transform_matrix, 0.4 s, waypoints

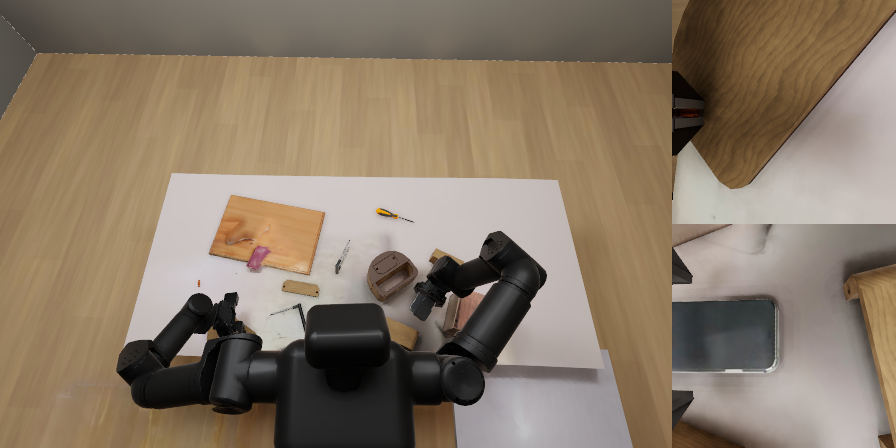R 281 -323 49, 0 0 -100, 59 81 0, 77. L 101 388 36, -38 -5 -92, 14 -99 0, 7. Camera 6 3 1375, 40 2 -92, 1 -100 -2
right matrix: -0.805 0.593 -0.003 0.281 0.593 0.805 0.001 -0.323 0.003 0.000 -1.000 0.049; gripper: 0.077
left matrix: 0.915 0.143 -0.377 0.101 0.133 -0.990 -0.051 0.388 -0.380 -0.003 -0.925 0.036; gripper: 0.007

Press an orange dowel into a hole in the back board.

right matrix: -0.806 0.593 -0.002 0.282 0.593 0.806 0.005 -0.322 0.005 0.003 -1.000 0.049; gripper: 0.078
left matrix: 0.915 0.143 -0.376 0.101 0.133 -0.990 -0.052 0.388 -0.380 -0.002 -0.925 0.031; gripper: 0.000
